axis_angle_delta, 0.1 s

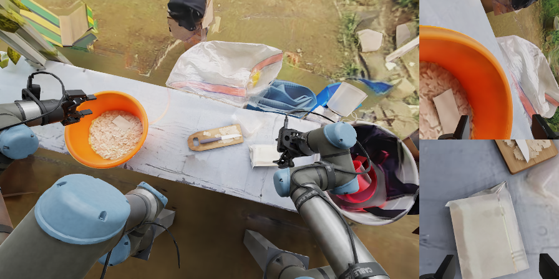R 448 -170 76, -2 31 -95, 100 4 -1, 87. L 429 550 192, 59 -38 -71, 60 -37 70, 68. Camera 220 50 923, 24 6 -97, 24 -97 0

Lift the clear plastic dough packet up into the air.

right position: -0.9 -4.9 -2.3; rotation: 1.00 0.04 0.01 10.6; gripper: 8.7
left position: 0.0 0.0 0.0; gripper: 6.8
